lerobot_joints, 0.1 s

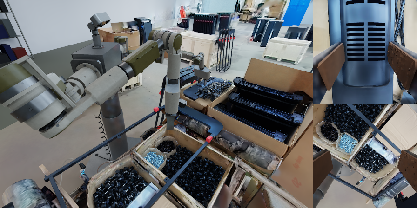R joints 29 39 -102 -68 -108 -126, 427 -384 601, 0 -1 -100, 0 -100 1, 84. L joints 5 63 -54 -67 81 -78, 719 465 358, 23 27 -94, 74 -67 -1, 56. Camera 417 -862 1002, -8 82 -56, 100 10 0
{"right_j1.pos": 28.6, "right_j2.pos": 38.7, "right_j3.pos": -101.8, "right_j4.pos": -67.8, "right_j5.pos": -108.3, "right_j6.pos": -126.1, "right_grip.pos": 100, "left_j1.pos": 5.3, "left_j2.pos": 63.4, "left_j3.pos": -54.0, "left_j4.pos": -67.4, "left_j5.pos": 81.2, "left_j6.pos": -78.4, "left_grip.pos": 66}

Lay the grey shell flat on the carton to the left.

{"right_j1.pos": 28.6, "right_j2.pos": 38.7, "right_j3.pos": -101.8, "right_j4.pos": -67.8, "right_j5.pos": -108.3, "right_j6.pos": -126.1, "right_grip.pos": 100, "left_j1.pos": 5.3, "left_j2.pos": 63.4, "left_j3.pos": -54.0, "left_j4.pos": -67.4, "left_j5.pos": 81.2, "left_j6.pos": -78.6, "left_grip.pos": 95}
